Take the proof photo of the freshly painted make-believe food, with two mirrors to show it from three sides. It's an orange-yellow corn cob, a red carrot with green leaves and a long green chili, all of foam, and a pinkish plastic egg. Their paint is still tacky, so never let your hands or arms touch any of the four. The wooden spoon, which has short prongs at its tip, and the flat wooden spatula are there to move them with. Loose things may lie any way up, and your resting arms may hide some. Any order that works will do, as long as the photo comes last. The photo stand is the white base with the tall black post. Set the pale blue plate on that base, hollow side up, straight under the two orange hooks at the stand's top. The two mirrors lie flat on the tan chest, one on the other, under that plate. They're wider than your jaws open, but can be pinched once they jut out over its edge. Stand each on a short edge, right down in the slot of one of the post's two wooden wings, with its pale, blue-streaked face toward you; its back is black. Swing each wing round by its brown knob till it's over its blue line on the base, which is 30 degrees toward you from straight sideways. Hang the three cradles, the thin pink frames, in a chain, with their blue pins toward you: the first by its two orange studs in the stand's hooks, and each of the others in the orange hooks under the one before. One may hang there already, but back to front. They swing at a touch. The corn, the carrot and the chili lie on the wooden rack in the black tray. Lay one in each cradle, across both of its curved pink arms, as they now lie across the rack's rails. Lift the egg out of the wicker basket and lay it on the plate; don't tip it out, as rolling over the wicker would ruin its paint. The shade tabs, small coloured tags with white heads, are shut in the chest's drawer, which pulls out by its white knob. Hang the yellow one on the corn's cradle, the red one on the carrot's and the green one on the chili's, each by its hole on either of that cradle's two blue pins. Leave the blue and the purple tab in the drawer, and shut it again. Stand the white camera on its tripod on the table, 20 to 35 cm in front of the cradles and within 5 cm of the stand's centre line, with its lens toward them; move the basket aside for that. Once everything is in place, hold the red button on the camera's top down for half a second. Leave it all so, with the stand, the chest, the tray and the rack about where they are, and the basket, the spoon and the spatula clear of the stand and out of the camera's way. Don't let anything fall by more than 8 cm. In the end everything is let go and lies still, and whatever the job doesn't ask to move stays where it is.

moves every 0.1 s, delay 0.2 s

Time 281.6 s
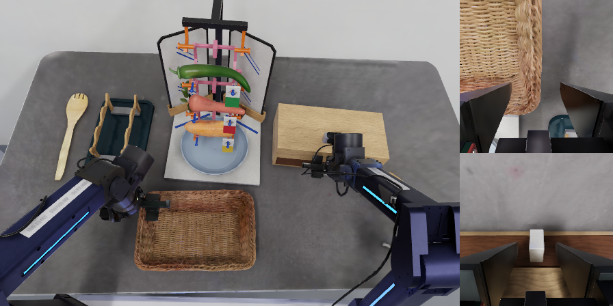C562 R574704352503586551400499509042 L451694310500600507400500500049

R524483445487517500511 L502518502
R538482441483528501500 L502517502
R548477441485539504500 L502510503
R549476441487545508500 L502503503
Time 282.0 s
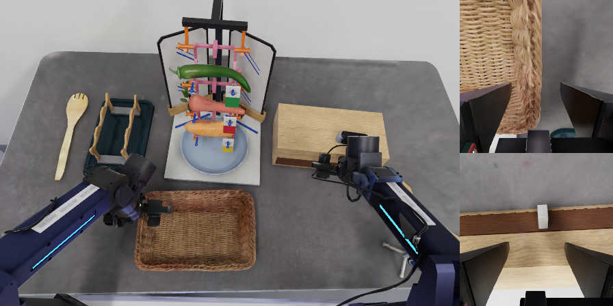C562 R581690342511585551403498525061 L451701309500600507400500500049

R548477440490550511500 L502500503
R546479439491553512500 L502500502
R541484439493554512500 L501500501501500499460
R538488439494554513500 L501500501500500500460
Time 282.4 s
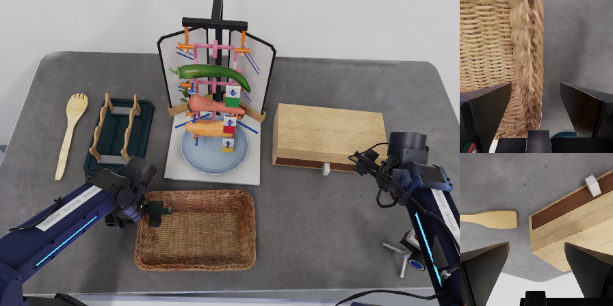C562 R600675327527588539435487575061 L451702310500600508400500500049

R533493437493554513500 L501499500500500500464
R528496437493555513500 L501499500500500500483
R522502433490555513500 L500499500500500500485
R519506431487555514500 L500500500500500500485
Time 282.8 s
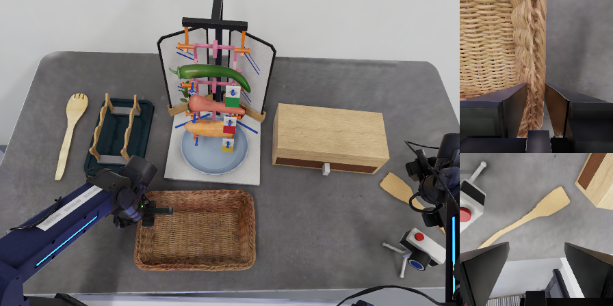C562 R614667314534591524489479597061 L451702310500600508400500500015

R512515433484548513500 L500500500500500500485
R505521438483542513500
R496527455486526510500
R491530470489512507500
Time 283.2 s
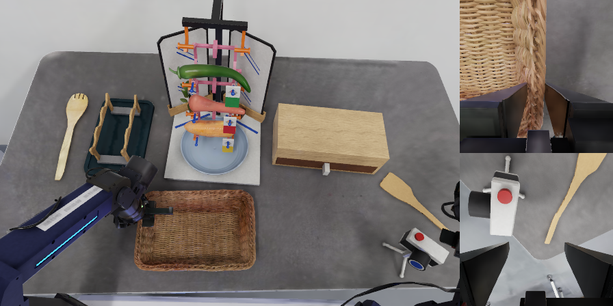C562 R625668294527596496557487582061 L452702310500600508400500500015

R489521480491504506500
R490510483492502505500
R489506483492502505500
R489506482492501505500
